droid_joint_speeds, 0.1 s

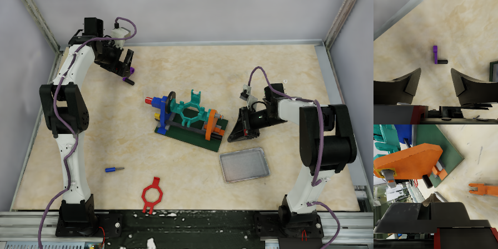R joints 5 103 54 -28 -53 0, 280 -146 53, 6 82 -57, 21 -57 -79, 0. L joints -1 137 125 -47 17 26, 566 262 82, 49 -31 -82, -53 -85 0, 85. Camera -167 -35 953, 49 4 -87, 1 -100 -4

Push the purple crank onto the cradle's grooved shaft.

[0.00, 0.00, 0.00, 0.00, 0.00, 0.00, 1.00, -0.01, 0.04, -0.05, 0.11, -0.01, -0.03, 0.05]
